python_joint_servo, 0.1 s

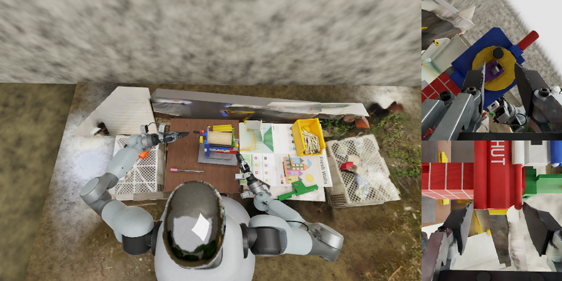R joints -71 33 -20 100 -46 -15 44, 400 -174 138, 89 45 0, 1 -2 100, 50. L joints 26 -41 27 -67 -87 19 75, 474 111 254, 13 -98 16, -65 4 76, 29. Camera 63 -34 1337, 33 1 -94, 3 -100 0
right.servo_j([-1.235, 0.577, -0.345, 1.740, -0.808, -0.260, 0.766])
right.gripper.move(0.050)
left.servo_j([0.452, -0.718, 0.478, -1.162, -1.518, 0.336, 1.301])
left.gripper.move(0.029)

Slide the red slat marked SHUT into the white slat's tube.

right.servo_j([-1.223, 0.597, -0.358, 1.760, -0.819, -0.273, 0.729])
right.gripper.move(0.037)
left.gripper.move(0.030)
